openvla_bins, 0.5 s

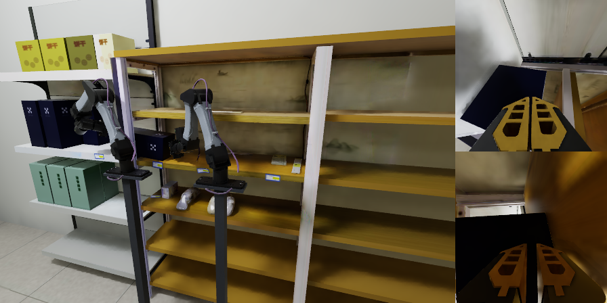R -316 -7 1288, -55 10 83, 18 98 0, 10. L -643 -125 1329, 67 13 73, 26 -96 -6, 0. Camera 359, 0 -96 -26

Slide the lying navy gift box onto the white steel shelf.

101 120 127 138 118 133 29 84 129 142 145 109 148 0
